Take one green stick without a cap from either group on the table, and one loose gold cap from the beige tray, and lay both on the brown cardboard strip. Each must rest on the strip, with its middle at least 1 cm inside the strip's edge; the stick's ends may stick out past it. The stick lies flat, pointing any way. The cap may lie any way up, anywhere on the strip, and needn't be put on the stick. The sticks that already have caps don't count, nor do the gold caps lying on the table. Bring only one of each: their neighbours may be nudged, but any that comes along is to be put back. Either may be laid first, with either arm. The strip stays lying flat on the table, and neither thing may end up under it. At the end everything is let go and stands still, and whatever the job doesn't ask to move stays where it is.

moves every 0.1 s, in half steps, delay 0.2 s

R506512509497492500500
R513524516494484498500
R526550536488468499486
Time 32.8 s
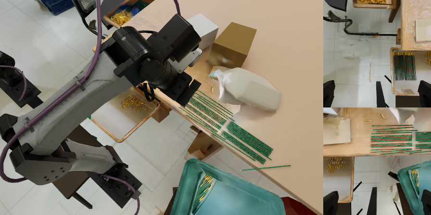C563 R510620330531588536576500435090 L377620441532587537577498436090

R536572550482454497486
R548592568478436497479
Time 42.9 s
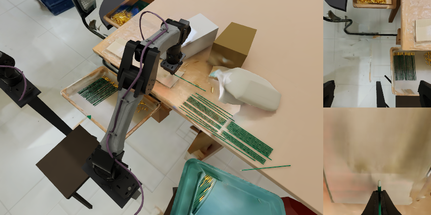C563 R508690394502600502554497584002 L377620441532587537577498436090

R399524553493502500500
R432548528489504502500
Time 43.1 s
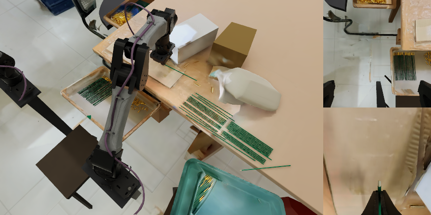C563 R498686404503600508552492585002 L377620441532587537577498436090

R460558511490506500500
R485552497491506499500
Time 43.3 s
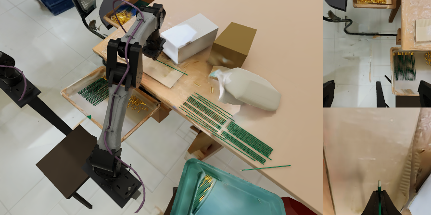C563 R489687409503600508550492586002 L377620441532587537577498436090

R500544497494506498500
R503538500497504498500
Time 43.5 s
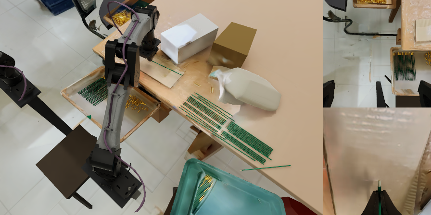C563 R485690410502600506550494586002 L377620441532587537577498436090

R506534499
R504528498
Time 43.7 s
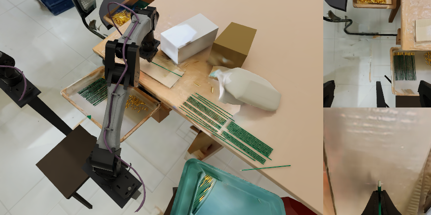C563 R485691410502600505551495586002 L377620441532587537577498436090

R506524499
R506520499
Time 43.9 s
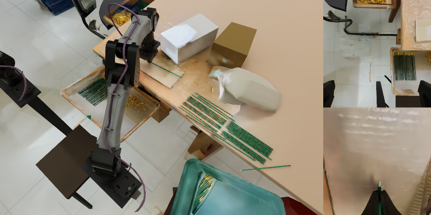C563 R485692410502600505551495586002 L377620441532587537577498436090

R504520498
R502520497
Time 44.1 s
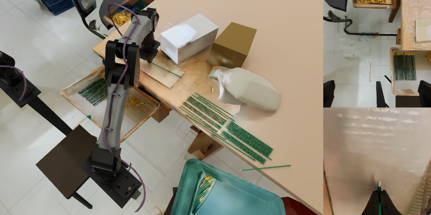C563 R485693410502600505551495586002 L377620441532587537577498436090

R502518497
R502510497
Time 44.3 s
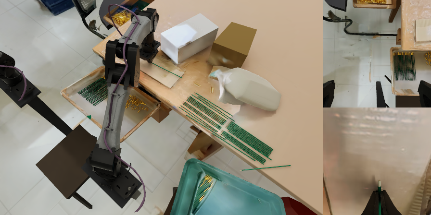C563 R485693410502600505552495585002 L377620441532587537577498436090

hold
hold
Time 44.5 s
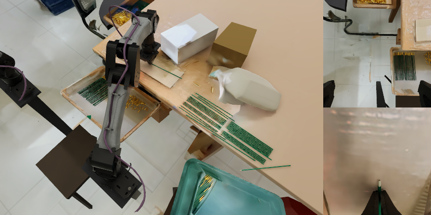C563 R485695410503600504552495585002 L377620441532587537577498436090

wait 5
R500502500500500500524
R500500500500500500524
R497500493496500502515
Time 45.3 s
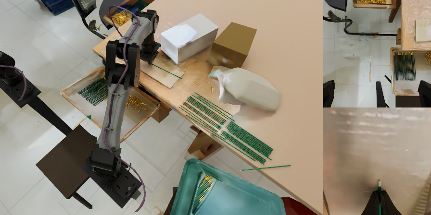C563 R486695410503600505552494585006 L377620441532587537577498436090

R491502481490500503500
R491484481492500504500
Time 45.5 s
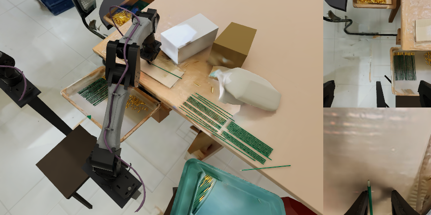C563 R487694412505600508552491585025 L377620441532587537577498436090

R493468483495500504500
R491434479498500503500
R486398478502498501500
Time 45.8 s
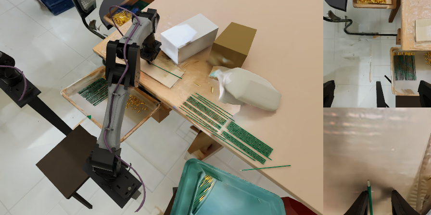C563 R487694412505600508553491584025 L377620441532587537577498436090

R465388466507510505500
R451378465515522506500
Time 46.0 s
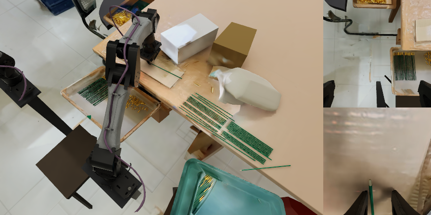C563 R487694411505600506553493584025 L377620441532587537577498436090

R427398458523536509500
R410424468530544509500
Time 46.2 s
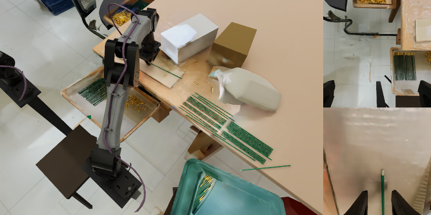C563 R485690406504600503555496583025 L377620441532587537577498436090

R389454463534554514500
R379466466537562517500
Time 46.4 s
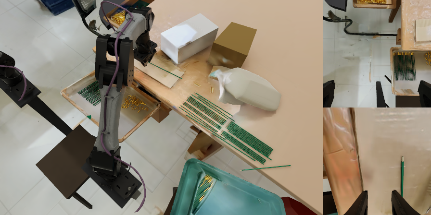C563 R480685400504600503562495578025 L377620441532587537577498436090

R372470466542572520495
R370466469547580521495
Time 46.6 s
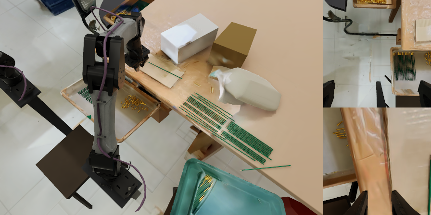C563 R471686392503600504571495570025 L377620441532587537577498436090

R377480480548584522494
R388494489549588525494
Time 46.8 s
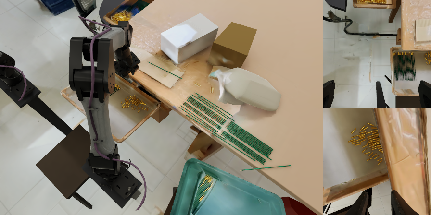C563 R461688384502600508582494557022 L377620441532587537577498436090

R409534507545584522494
R427566517543580523500
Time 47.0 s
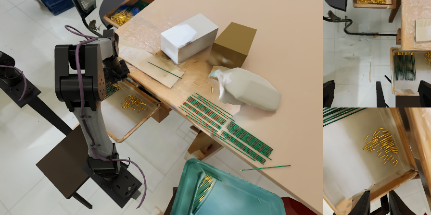C563 R451690377501599514591493541018 L377620441532587537577498436090

R452590540542570520500
R470610557541564519500
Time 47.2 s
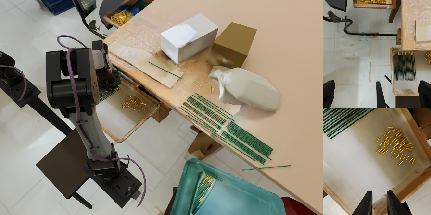C563 R444696372500598519597495523015 L377620441532587537577498436090

R484612572538556515500
R490600581540550513500
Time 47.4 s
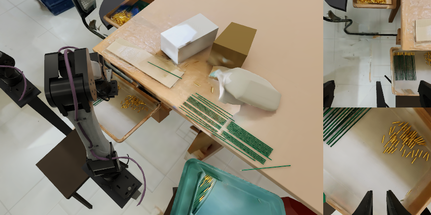C563 R441707369501597522600497507014 L377620441532587537577498436090

R496576593538536512500
R502562594535524510500
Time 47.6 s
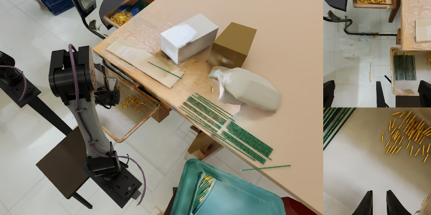C563 R441720369503597524600498493014 L377620441532587537577498436090

R508544596531514507500
R512532601528506505500
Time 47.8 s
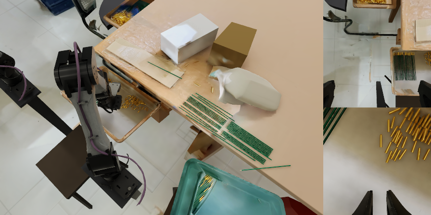C563 R441730370504596527599500484014 L377620441532587537577498436090

R514514591525504503500
R509504577520500502500
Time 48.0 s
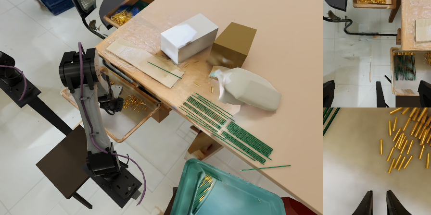C563 R442736373504595529598502481014 L377620441532587537577498436090

R502490560518498503500
R497484549516496502500
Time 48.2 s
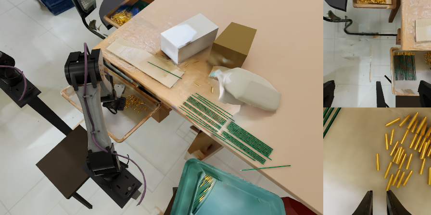C563 R443740377504595532598503479014 L377620441532587537577498436090

R496480544513496502500
R496480541512496501500
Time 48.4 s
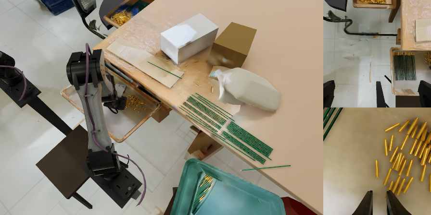C563 R444741379504594534598504478014 L377620441532587537577498436090

R497482539512496501500
R497482539512496501500
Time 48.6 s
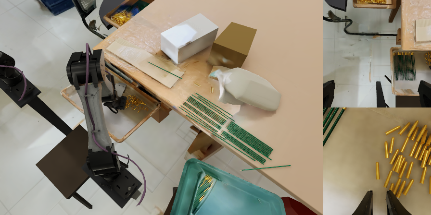C563 R444740379504594535598504478014 L377620441532587537577498436090

R497484535509496501500
R497488525506498502500
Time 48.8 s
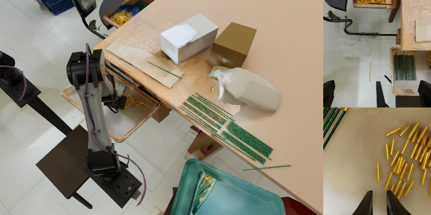C563 R444740380504593536598504479014 L377620441532587537577498436090

R498492513
R498494503
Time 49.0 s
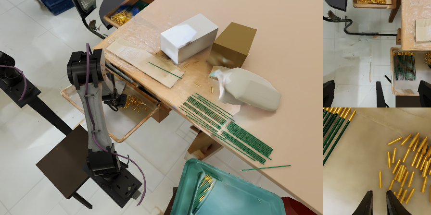C563 R444739383504592538598505480014 L377620441532587537577498436090

R497496500
R497496500
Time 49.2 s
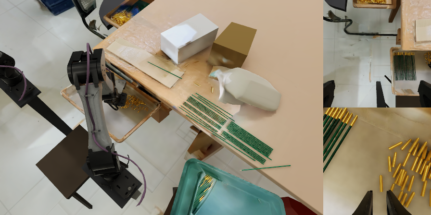C563 R444739384503592539598505480014 L377620441532587537577498436090

R499496502
hold
hold
R500496500
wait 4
R502504504
R503512510
R504520512
R506528516
R505538506
R507546497
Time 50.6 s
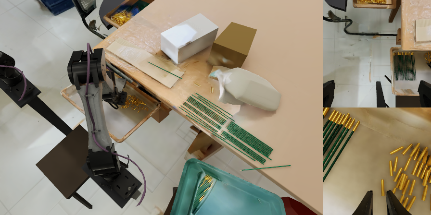C563 R444738386503591540598506480014 L377620441532587537577498436090

R504544491
R503538492
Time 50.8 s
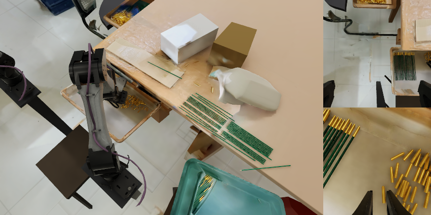C563 R444740388503591540598506479014 L377620441532587537577498436090

R500534493
R500534493
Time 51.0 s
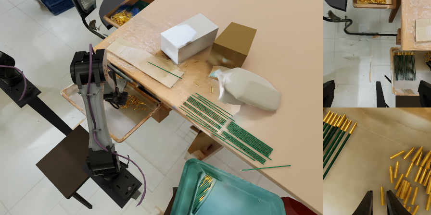C563 R444742387503592539598506479014 L377620441532587537577498436090

R500532493
R500528490
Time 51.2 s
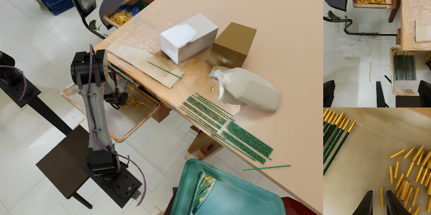C563 R444742387503592539598506479014 L377620441532587537577498436090

R500524493
R500522493
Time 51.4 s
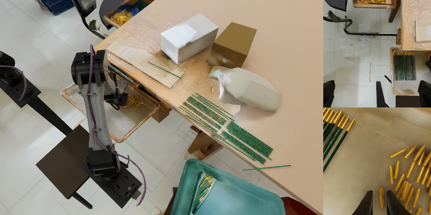C563 R444743387503592539598506479014 L377620441532587537577498436090

R501524491
R501524491
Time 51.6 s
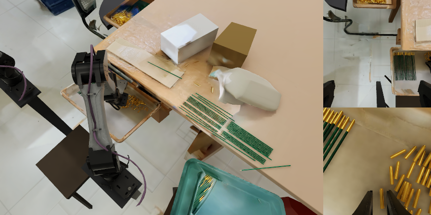C563 R444743387503592540598506479014 L377620441532587537577498436090

R501520491
R501510496
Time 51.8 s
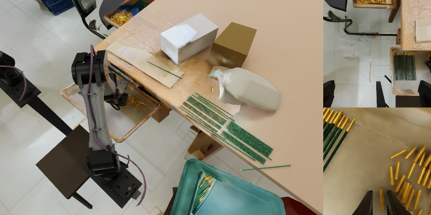C563 R444744387503592540598506479014 L377620441532587537577498436090

hold
hold
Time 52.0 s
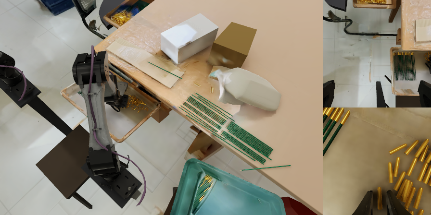C563 R444746386503592538598505480014 L377620441532587537577498436090

hold
hold
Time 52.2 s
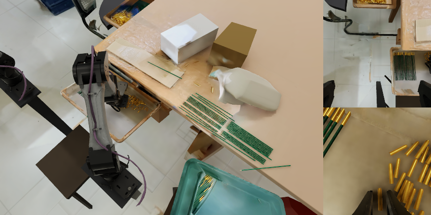C563 R444746386503592539598505480014 L377620441532587537577498436090

hold
R498502499500500500495
R498502499500500500495
R500502500500500500495
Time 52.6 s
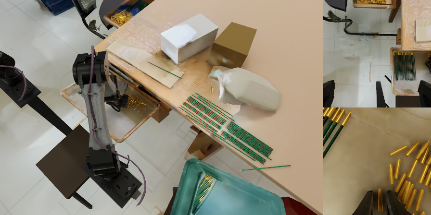C563 R444746386503592539598505480013 L377620441532587537577498436090

R500500500500500500495
R500500500500500500495
